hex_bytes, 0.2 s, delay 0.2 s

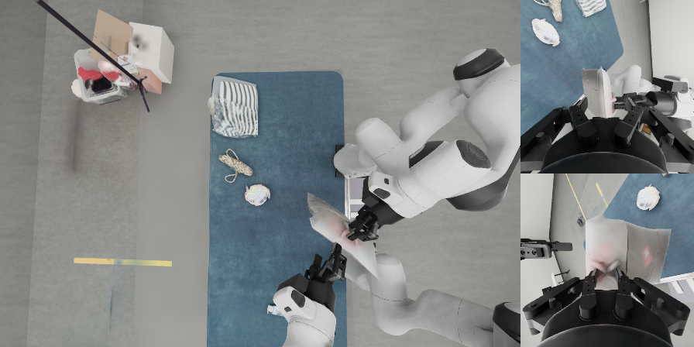R 273 618 -124, -38 73 -58, 41 69 60, 35. L 180 572 -175, 41 71 57, 41 -70 58, 75. Camera 1078, 0 100 7, 100 0 0

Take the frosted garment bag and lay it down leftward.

800800800800800800B658008008008008008001E2
